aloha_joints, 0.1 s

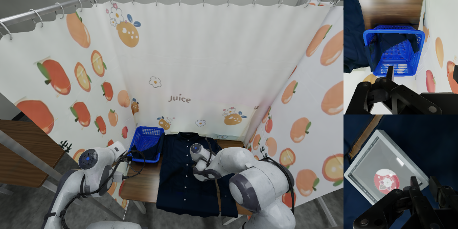R joints 16 13 4 -140 -35 152 13, 473 -156 56, 16 -22 -96, -58 77 -27, 23. L joints 1 -64 7 -161 6 126 4, 345 353 383, 47 1 -88, 2 100 2, 88. Camera -50 42 1152, 70 3 -71, 4 -100 -1
[0.013, -1.117, 0.127, -2.818, 0.106, 2.200, 0.062, 1.00, 0.285, 0.220, 0.067, -2.438, -0.610, 2.662, 0.233, 0.26]

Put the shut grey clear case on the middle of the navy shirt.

[0.013, -1.117, 0.127, -2.818, 0.106, 2.200, 0.062, 1.00, 0.365, 0.183, 0.093, -2.464, -0.677, 2.621, 0.348, 0.00]
